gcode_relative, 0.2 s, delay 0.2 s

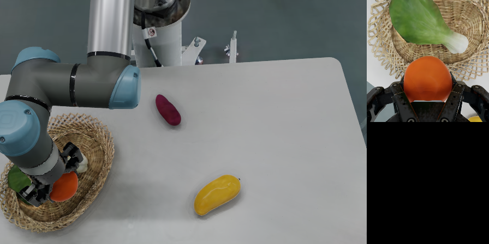R 691 105 122, -1 0 -100, -96 26 0, 71. Camera 855 461 973, -43 -18 -89, -39 92 0

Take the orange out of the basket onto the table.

G91 G1 X-0.2 Y0.3 Z12.2 A0.0 B0.0 C0.0 S31.0
